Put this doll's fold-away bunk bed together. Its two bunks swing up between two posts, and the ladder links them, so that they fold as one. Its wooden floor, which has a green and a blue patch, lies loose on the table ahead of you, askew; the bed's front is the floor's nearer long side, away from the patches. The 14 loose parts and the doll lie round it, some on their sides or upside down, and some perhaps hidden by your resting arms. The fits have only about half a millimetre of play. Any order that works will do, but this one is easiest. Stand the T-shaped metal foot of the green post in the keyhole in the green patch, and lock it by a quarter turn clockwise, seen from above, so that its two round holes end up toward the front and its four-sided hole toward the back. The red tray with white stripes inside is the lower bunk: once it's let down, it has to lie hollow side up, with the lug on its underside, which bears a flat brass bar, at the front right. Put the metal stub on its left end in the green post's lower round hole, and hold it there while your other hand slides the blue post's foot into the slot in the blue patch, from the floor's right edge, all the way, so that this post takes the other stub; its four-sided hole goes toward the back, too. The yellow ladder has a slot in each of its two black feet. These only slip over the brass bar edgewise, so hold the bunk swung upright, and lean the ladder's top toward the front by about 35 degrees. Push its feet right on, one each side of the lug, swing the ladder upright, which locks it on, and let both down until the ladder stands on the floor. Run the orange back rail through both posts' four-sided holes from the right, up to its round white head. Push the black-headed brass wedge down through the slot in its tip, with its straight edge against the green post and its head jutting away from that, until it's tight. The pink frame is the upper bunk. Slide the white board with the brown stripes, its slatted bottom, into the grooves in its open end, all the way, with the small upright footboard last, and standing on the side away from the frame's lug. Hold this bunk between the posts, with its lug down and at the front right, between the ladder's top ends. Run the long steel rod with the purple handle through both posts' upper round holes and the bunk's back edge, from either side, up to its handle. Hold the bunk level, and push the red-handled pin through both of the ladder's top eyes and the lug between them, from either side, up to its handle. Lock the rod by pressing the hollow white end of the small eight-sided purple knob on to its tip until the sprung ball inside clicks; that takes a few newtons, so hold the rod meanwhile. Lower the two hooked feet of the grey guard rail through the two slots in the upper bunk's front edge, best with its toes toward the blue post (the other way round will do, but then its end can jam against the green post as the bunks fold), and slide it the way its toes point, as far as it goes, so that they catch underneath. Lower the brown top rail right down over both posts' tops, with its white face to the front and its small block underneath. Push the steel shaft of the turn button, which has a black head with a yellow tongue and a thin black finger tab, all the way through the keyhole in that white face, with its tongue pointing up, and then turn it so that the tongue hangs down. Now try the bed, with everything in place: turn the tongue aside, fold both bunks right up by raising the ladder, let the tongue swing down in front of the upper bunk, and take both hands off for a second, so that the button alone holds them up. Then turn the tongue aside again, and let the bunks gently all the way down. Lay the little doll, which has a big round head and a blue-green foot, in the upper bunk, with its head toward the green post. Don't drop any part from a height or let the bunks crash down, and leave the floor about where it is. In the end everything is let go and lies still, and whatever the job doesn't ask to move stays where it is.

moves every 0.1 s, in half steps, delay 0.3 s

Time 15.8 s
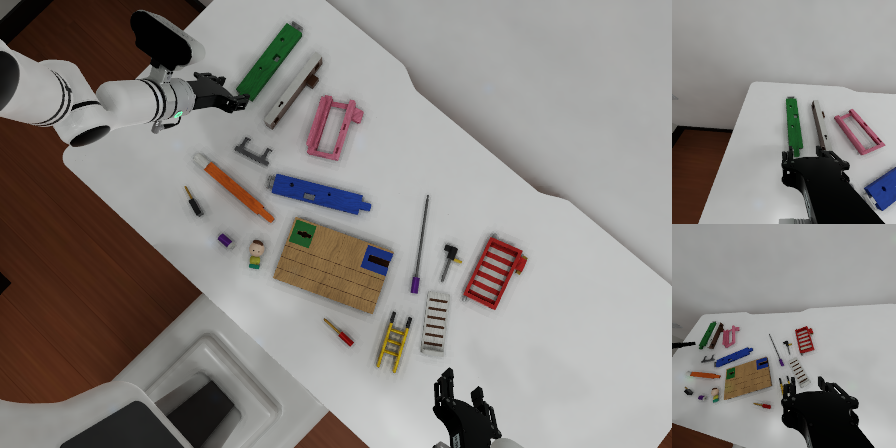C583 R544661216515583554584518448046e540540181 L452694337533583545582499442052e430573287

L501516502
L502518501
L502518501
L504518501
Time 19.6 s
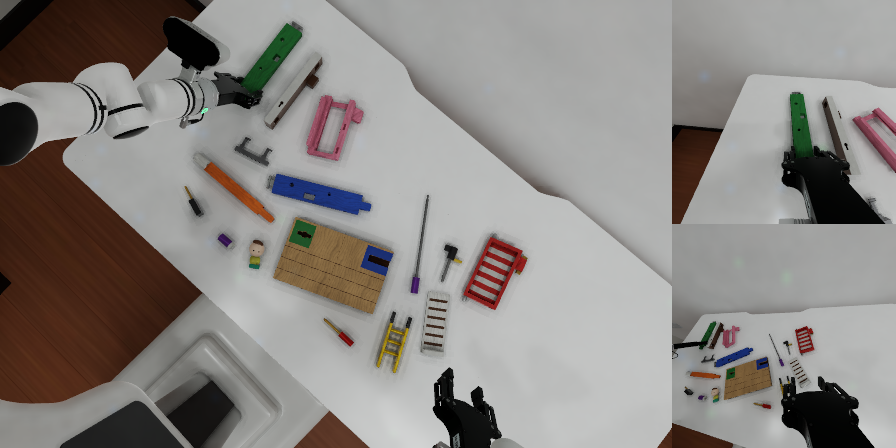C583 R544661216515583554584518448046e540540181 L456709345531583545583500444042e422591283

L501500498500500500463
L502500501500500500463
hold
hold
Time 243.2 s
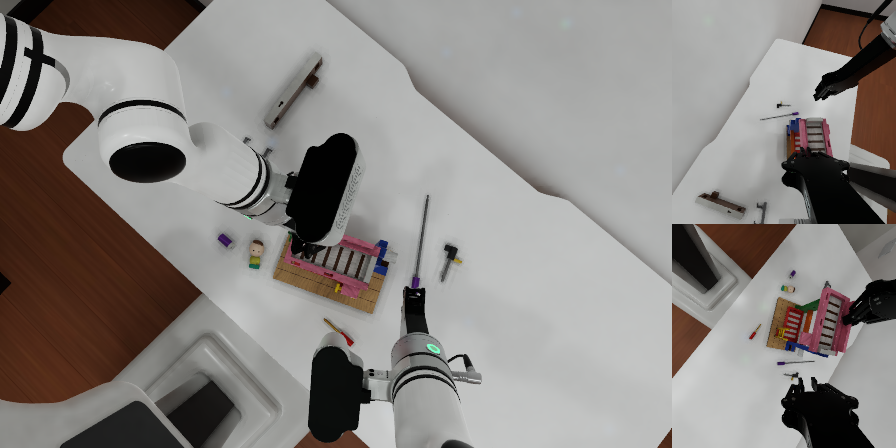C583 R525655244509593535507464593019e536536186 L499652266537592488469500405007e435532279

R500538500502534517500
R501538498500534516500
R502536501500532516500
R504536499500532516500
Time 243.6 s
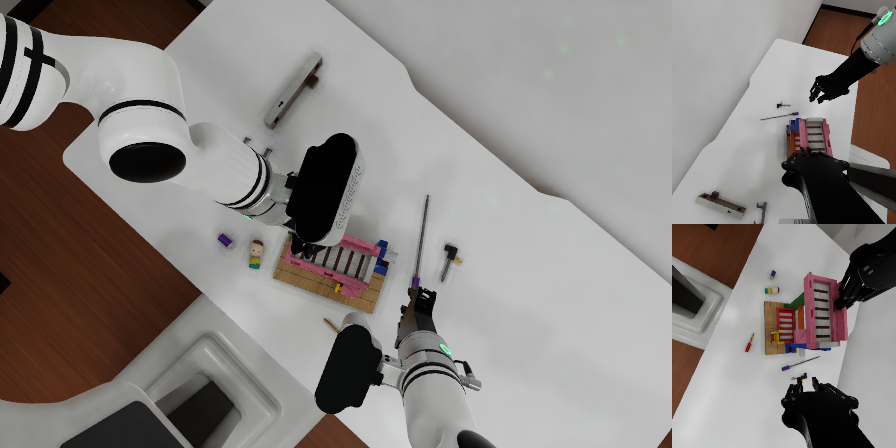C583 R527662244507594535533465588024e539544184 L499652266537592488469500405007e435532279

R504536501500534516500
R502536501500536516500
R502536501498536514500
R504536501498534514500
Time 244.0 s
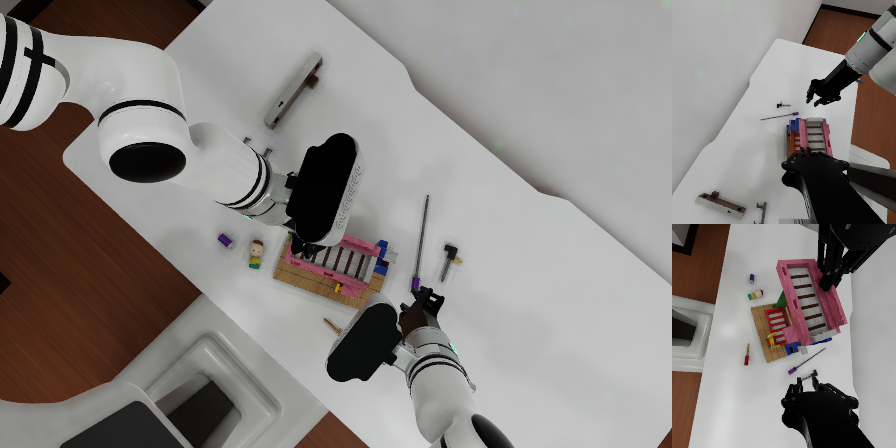C583 R528670243505594533558470576024e541551184 L499652266537592488469500405007e435532279

R504536501496534514500
R506536502496534514500e494526513
R503534503496534514500
R506534502495536511500
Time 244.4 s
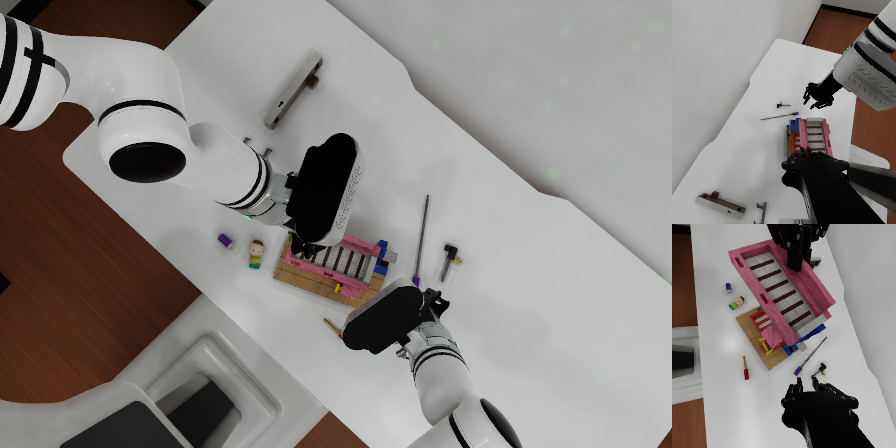C583 R530677243504595531579478558024e542558184 L499652266537592488469500405007e435532279

R506534502495536511500
R503534503495534511500
R506536502495536511500
R506536502495536511500
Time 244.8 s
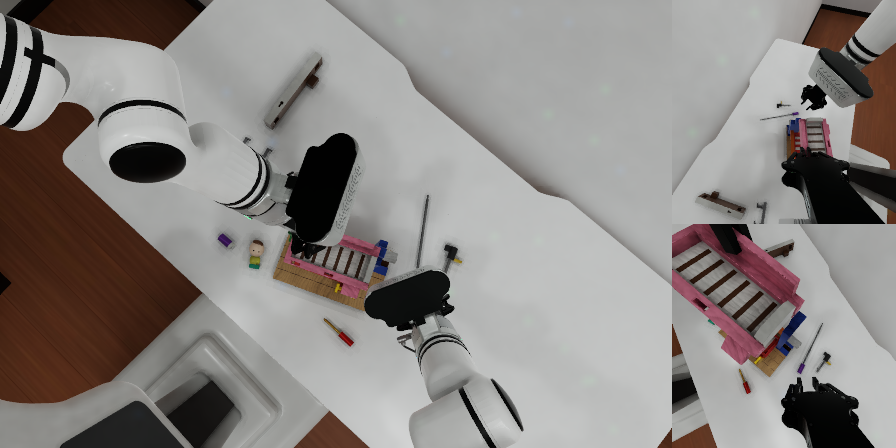C583 R533684244503596527593487535024e540564187 L499652266537592488469500405007e435532279

R506538502493538511500
R504540501494538509500
R499540504496530507505
R499536504496522505505
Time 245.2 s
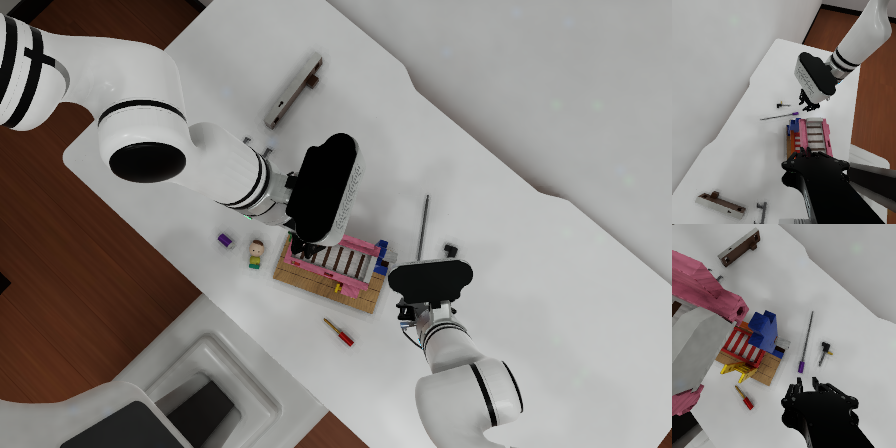C583 R536691244503597522599495509024e538571188 L499652266537592488469500405007e435532279

R497530503496518505500
R495522503497512503500
R495518503499506502500
R495516505
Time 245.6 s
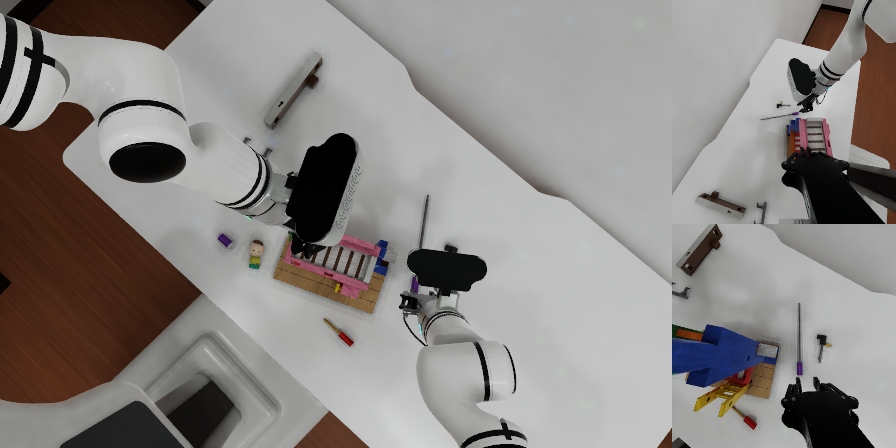C583 R537698244504598518599498489028e535578191 L499652266537592488469500405007e435532279

R495516503
R495514505
R495514505
R493512504
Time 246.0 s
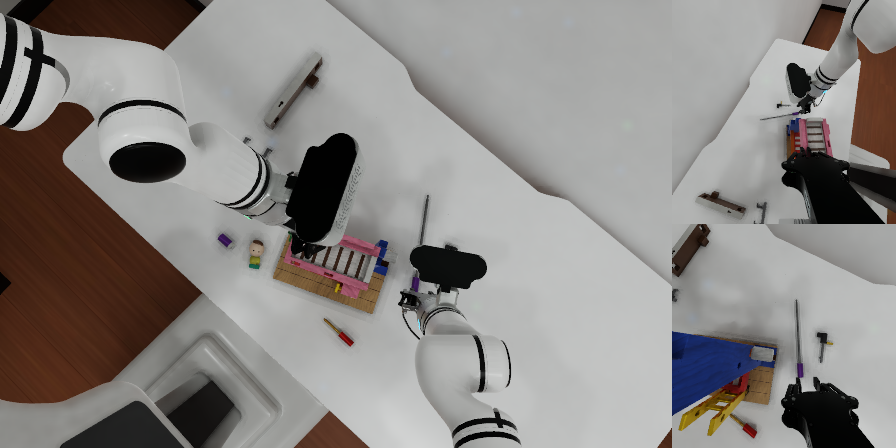C583 R538702245504598517599499485028e533582191 L499652266537592488469500405007e435532279

R493506502
R495502503
hold
R496500501
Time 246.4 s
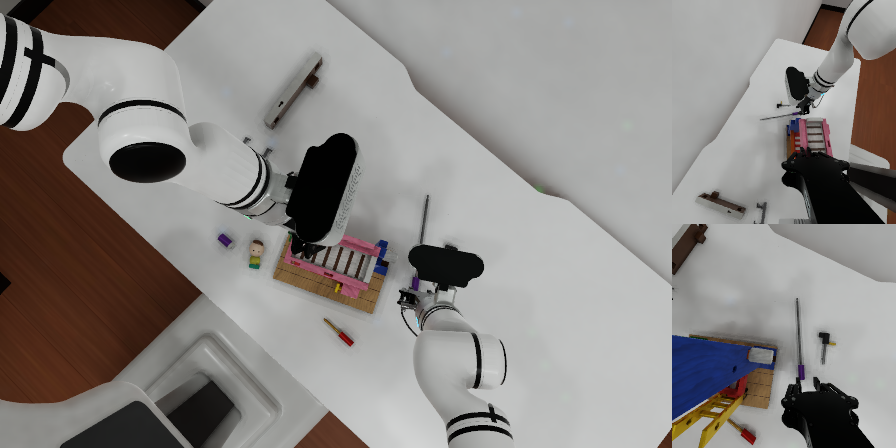C583 R537704245504598517599499485028e531585192 L499652266537592488469500405007e435532279

R496500501
R496500501
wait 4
R498510501
R496520501499500502500
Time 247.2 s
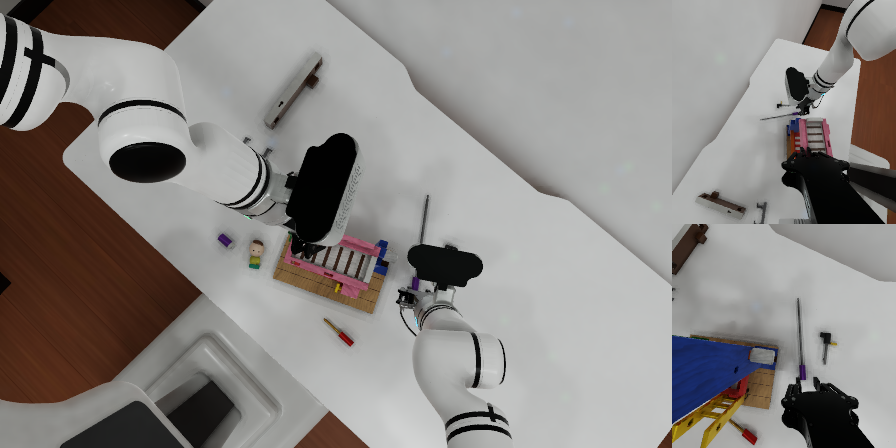C583 R537704245503598518599500485028e531585192 L499652266537592488469500405007e435532279

R494516500
R496516499498502501494
R499516502500500500494
R498516501
R498516501
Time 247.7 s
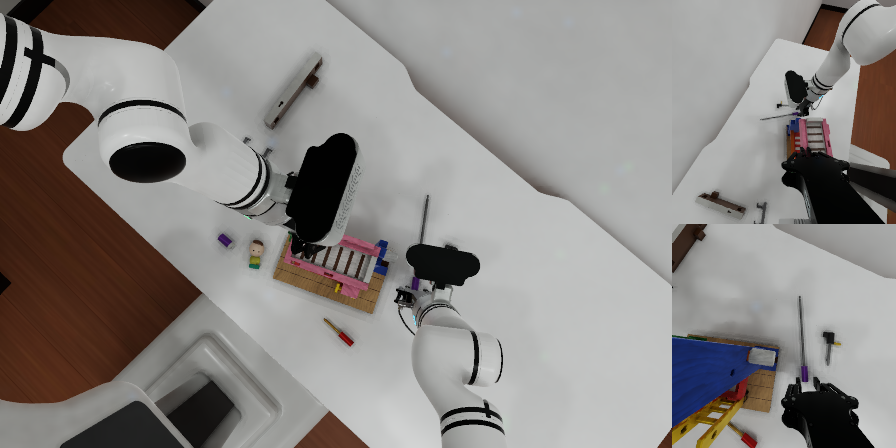C583 R537707246502598517599500485027e529588192 L499652266537592488469500405007e435532279

R499516502
R498510499
R498506499
R498504499
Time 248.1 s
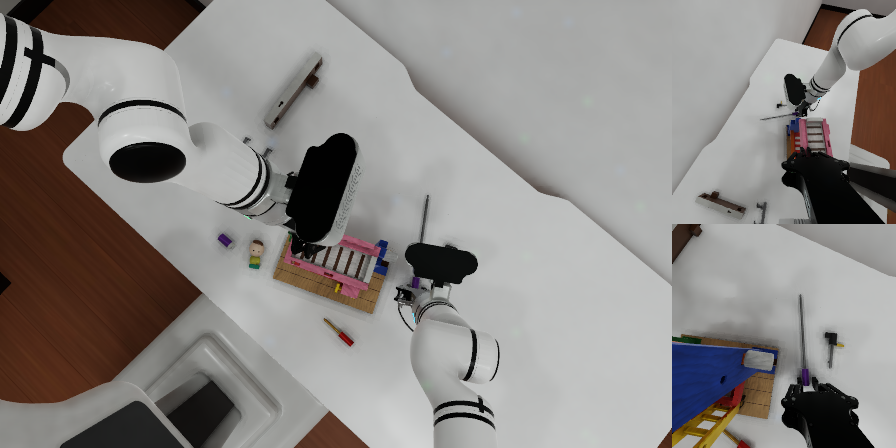C583 R537710246503598518599500485023e526591193 L499652266537592488469500405007e435532279

R498504499498500499493
R500504500498500499493
R498504499500500500480
R500502500500500500484
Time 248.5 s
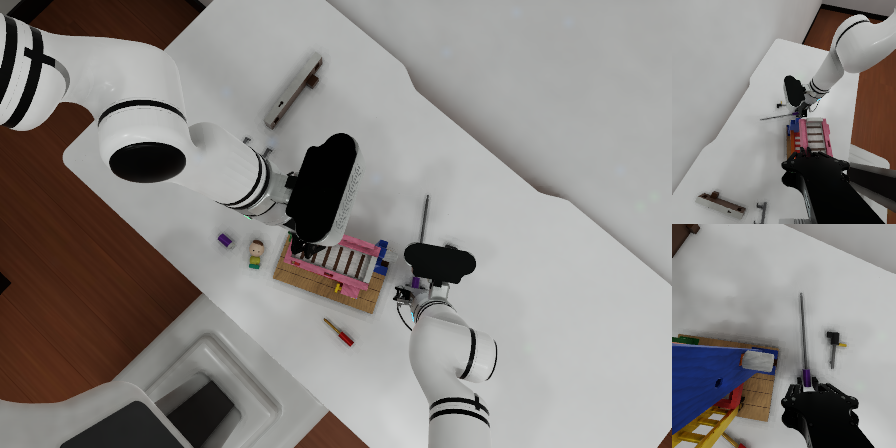C583 R536711246503598517599500485022e524593193 L499652266537592488469500405007e435532279

R501502498500500500489
R501502498500500500489
R501502498500500500489
hold
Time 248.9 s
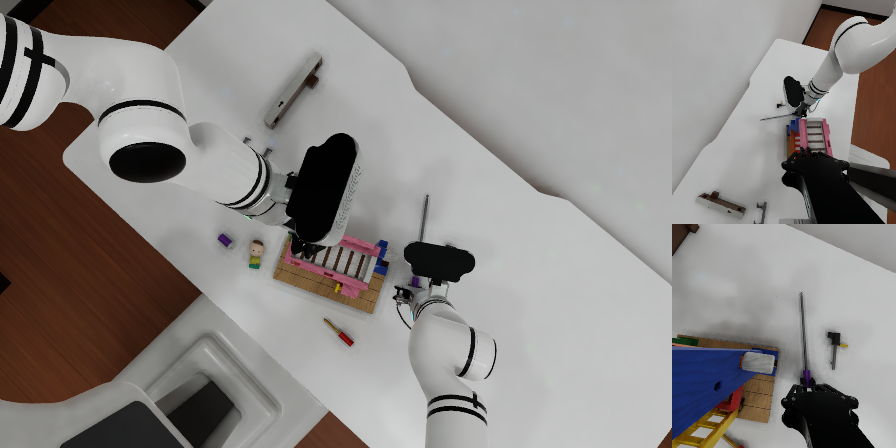C583 R536712247502598517599500485013e524594193 L499652266537592488469500405007e435532279

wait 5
R499476498505496497490
R496452499510492494490
R515436500514478487490
R526434503517472482490
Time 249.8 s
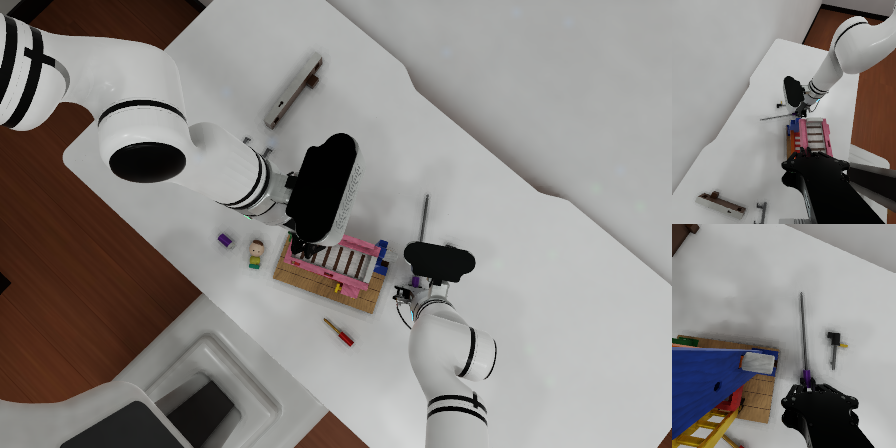C583 R536711247502598518599501484013e525592193 L499652266537592488469500405007e435532279

R534452499514468479490
R538468498510466478490
R539482494510468478490
R540490490508468477490
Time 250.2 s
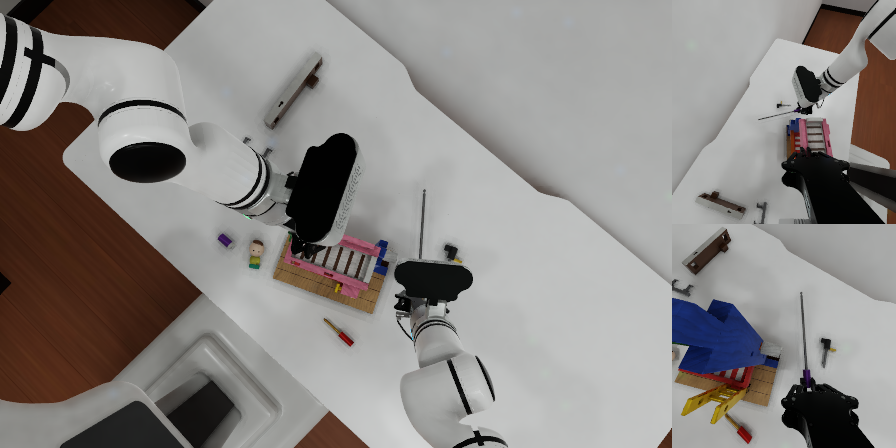C583 R537700246508596528600493497013e535579190 L499652266537592488469500405007e435532279

R539492486508470479490
R539490488510472480490
R540492484512472480490
R538492483512472480490
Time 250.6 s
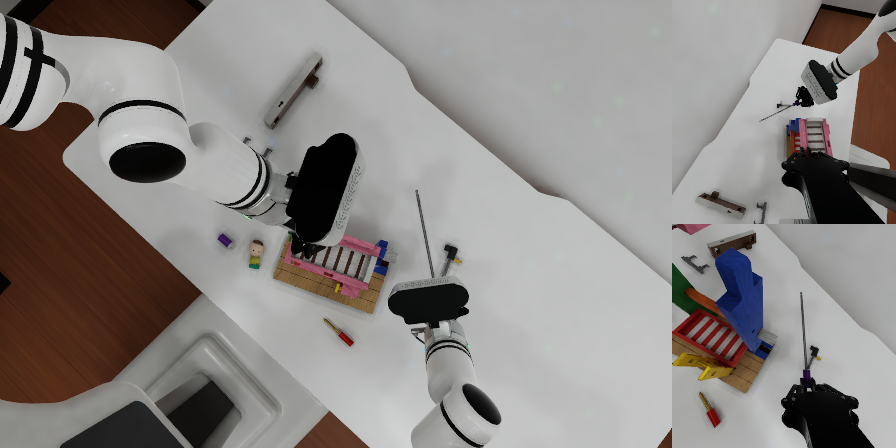C583 R545697245515591538595477520013e540577183 L499652266537592488469500405007e435532279

R538492481509472482490
R536490483511472482490
R537488485511472482490
R536492481507472481490
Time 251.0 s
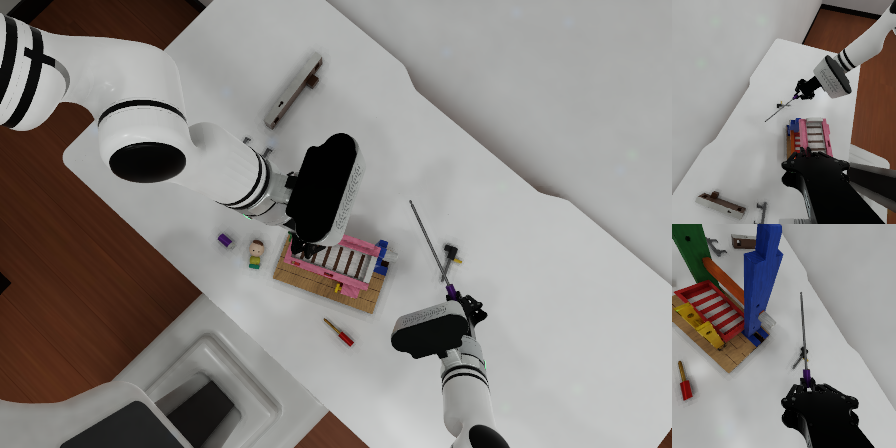C583 R552694244518585549584461537012e543581170 L499652266537592488469500405007e435532279

R535486487507472481490
R532484490507472481490
R529484491505470481490
R525484492505470483490
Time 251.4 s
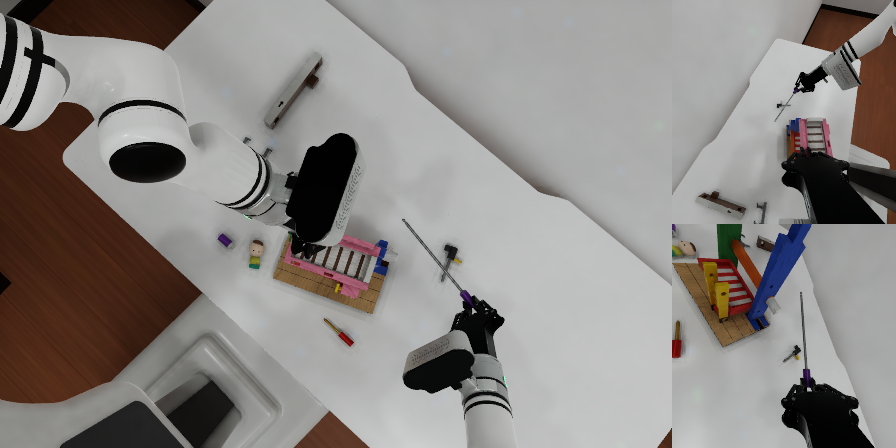C583 R558691243516578560568447551012e544585158 L499652266537592488469500405007e435532279

R521480498505470483490
R518478501504470485490
R514478504504470486490
R513480506506472487490
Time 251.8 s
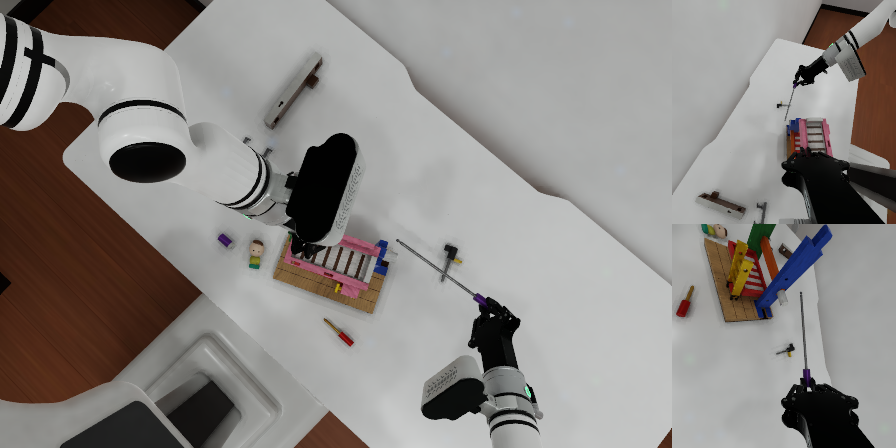C583 R563687242512573567546436561012e543587151 L499652266537592488469500405007e435532279

R501488504504484493490e493514494
R489498503501494498490
R482500505501494498490
R488498507501496498490
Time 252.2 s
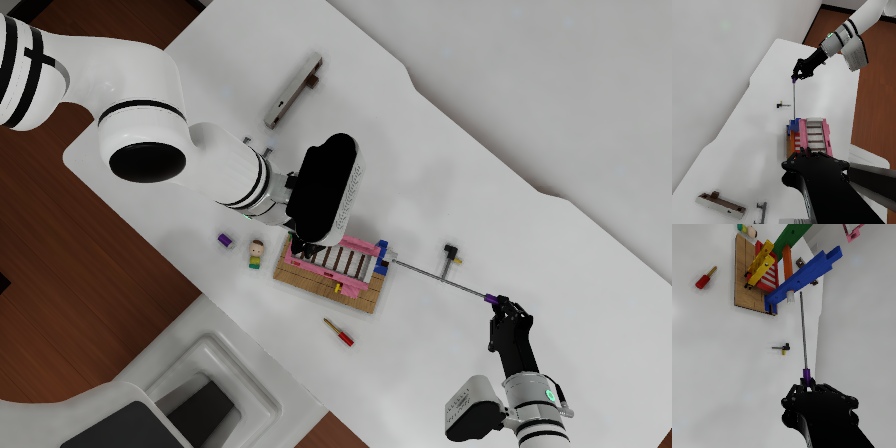C583 R566682244505570571526430566012e542588149 L499652266537592488469500405007e435532279

R493500502
hold
hold
hold
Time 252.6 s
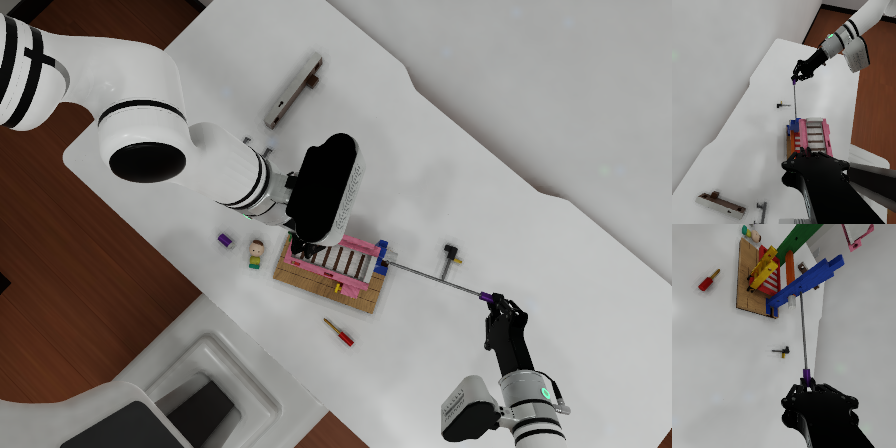C583 R564681245504569572524429567012e541589148 L499652266537592488469500405007e435532279

L500504500
L498506499
L498508501
L498510501500502500494
L498510501
L500506500
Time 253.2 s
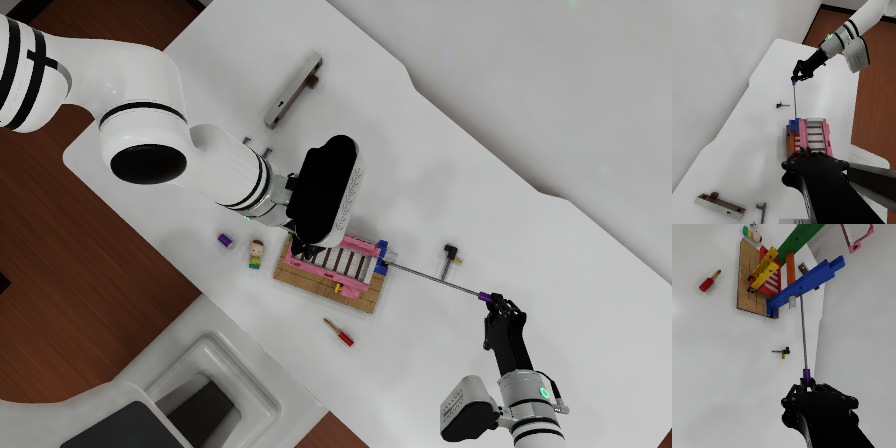C583 R563681244504569572523429567012e541589148 L499653266537592488469500405007e435532279

hold
hold
hold
hold
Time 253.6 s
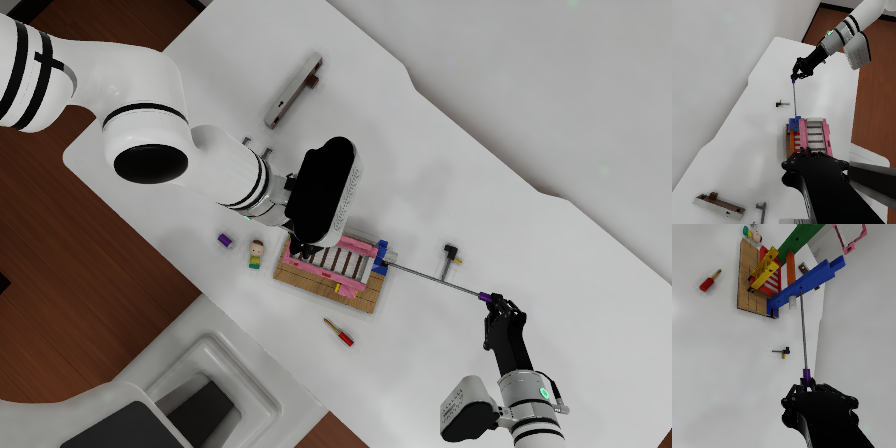C583 R563681244504570572523429567012e541589148 L498654266537592487468500405007e435534279

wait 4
L500502500
hold
L500502500
L500504500
L498504499
L498504499
L498506501
L498506501
L499506502
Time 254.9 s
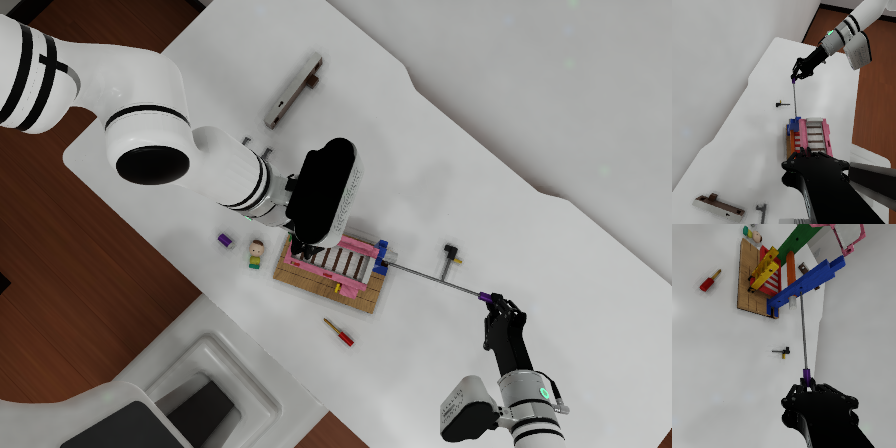C583 R563681244504570572523430567013e541589148 L499655266537592487468500405007e436534279

L500506500
L498508499
L498508501
L498508501
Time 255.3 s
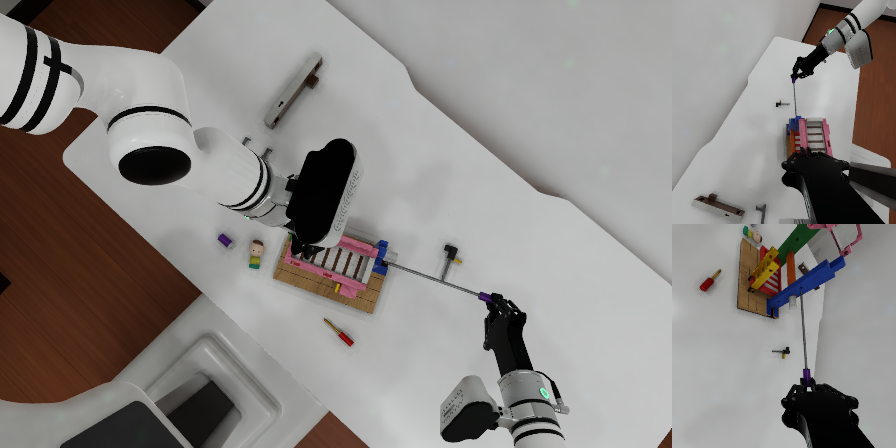C583 R563681244504570572523430567013e541589148 L499656266537592487468500405007e436535280

L497506503
L497504503
L498502501
L499502502
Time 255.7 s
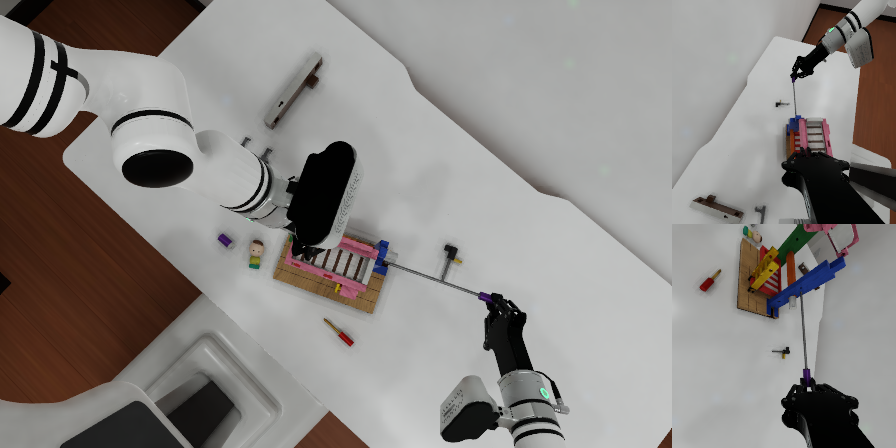C583 R563681244504570572523430567013e541589148 L499657266537592487468500405007e436536280

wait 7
L500504500
L500506500
L500508500
L499508502
L499510502
L500510500
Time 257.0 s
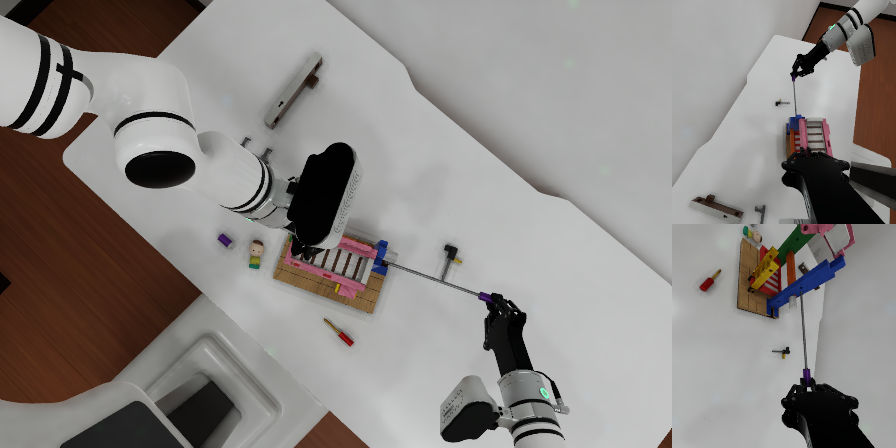C583 R563681244504570572523430567013e541589148 L499658266537592487468500405007e437536280

L500506500
L502504501
L501504502
L500504500
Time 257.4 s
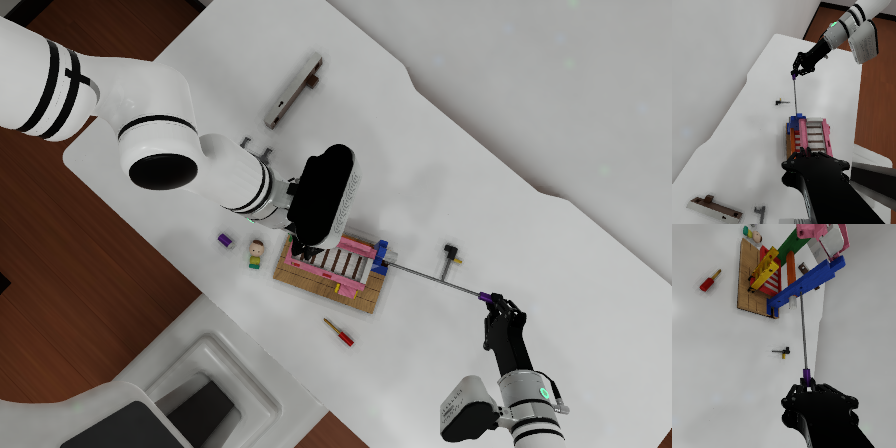C583 R563681244504570572523430567013e541589148 L498659266537592487468500405007e437538280

L502504501
L502504501
L500504500
L501504498
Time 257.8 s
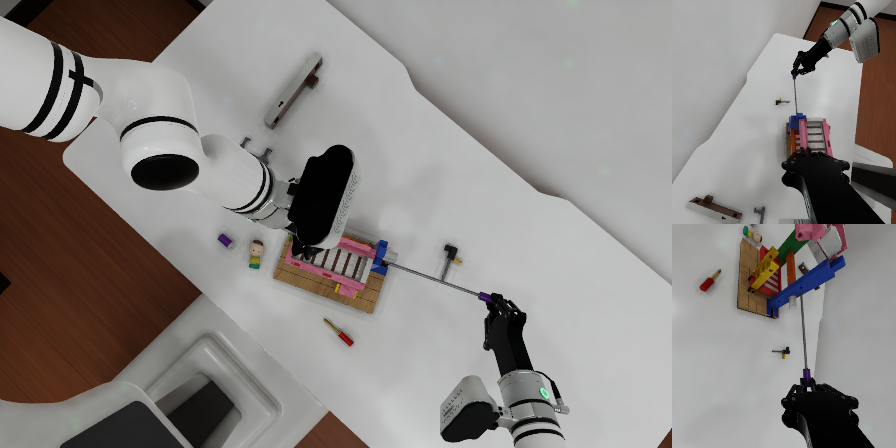C583 R563681244504570572523430567013e541589148 L498660266537592487468500405007e437538280

L500506500
L500506500
L502506501
L502504501
